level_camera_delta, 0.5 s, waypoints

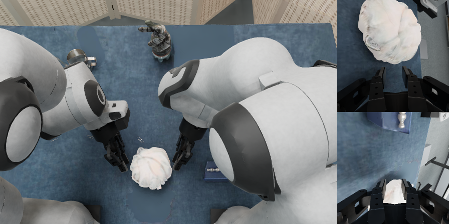R 27 962 182, -34 70 -63, 1 -67 -74, 30. L -136 963 178, 35 70 -62, 1 -67 -74, 30. Camera 1017, 0 94 33, 100 0 0

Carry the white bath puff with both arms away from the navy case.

R491500496500500500500 L510501497500500500499
